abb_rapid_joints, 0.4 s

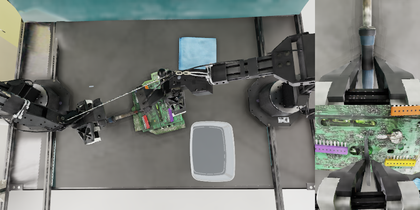R joints -1 18 15 1 55 -21, 8 -49 63, -1 5 -100, 94 33 0, 5. L joints -30 -9 63 -136 -25 96, -75 215 31, 9 -39 -91, -96 -27 2, 18. Camera -158 -16 813, 19 2 -98, -1 -100 -2
T_ROB_R: MoveAbsJ [-0.9,17.9,14.7,0.8,55.2,-21.1], vmax, fine, tool0;
T_ROB_R: g_MoveTo 4.5;
T_ROB_L: MoveAbsJ [-30.5,-9.0,63.1,-136.4,-25.0,95.6], vmax, fine, tool0;
T_ROB_L: g_MoveTo 18.0;

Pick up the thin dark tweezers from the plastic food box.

T_ROB_R: MoveAbsJ [-0.5,18.2,14.5,0.8,55.2,-21.2], vmax, fine, tool0;
T_ROB_R: g_MoveTo 0.0;
T_ROB_L: MoveAbsJ [-30.5,-8.5,63.9,-137.0,-25.0,95.6], vmax, fine, tool0;
T_ROB_L: g_MoveTo 0.0;
